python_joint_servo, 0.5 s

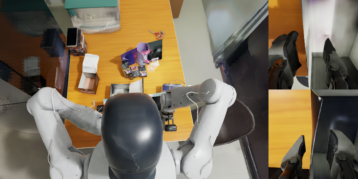R joints 38 -67 -74 -113 -104 -22 -27, 252 -212 77, -28 5 -96, 0 100 5, 34. L joints -23 -64 58 -130 -90 36 34, 257 157 69, 24 -1 -97, 6 -100 3, 34. Camera 11 -15 1242, 38 -1 -93, -5 -100 -1
right.servo_j([0.665, -1.173, -1.285, -1.977, -1.823, -0.392, -0.473])
right.gripper.move(0.034)
left.servo_j([-0.398, -1.122, 1.009, -2.270, -1.570, 0.634, 0.587])
left.gripper.move(0.034)

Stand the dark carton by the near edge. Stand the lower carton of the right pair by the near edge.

right.servo_j([0.898, -1.126, -1.312, -2.070, -1.791, -0.428, -0.608])
left.servo_j([-0.677, -1.042, 1.031, -2.390, -1.452, 0.690, 0.329])
left.gripper.move(0.035)
